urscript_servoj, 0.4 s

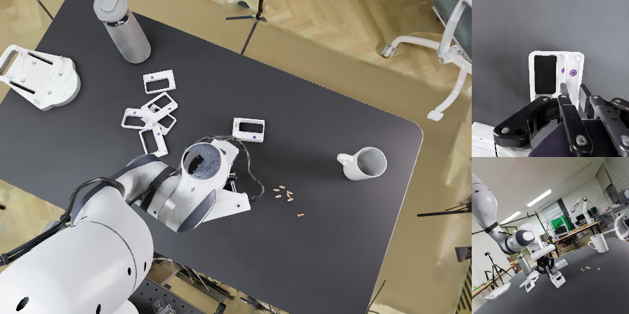R joints -15 14 8 -143 -1 156 -49, 461 -58 71, -1 1 -100, -67 74 1, 21. Camera 400 -163 964, 18 9 -98, 47 -88 0
servoj([-0.2645, 0.2383, 0.1313, -2.5039, -0.0225, 2.7259, -0.8615])
rq_move(195)

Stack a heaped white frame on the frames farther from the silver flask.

servoj([-0.2790, 0.2580, 0.1470, -2.4834, -0.0490, 2.7361, -0.8629])
rq_move(255)
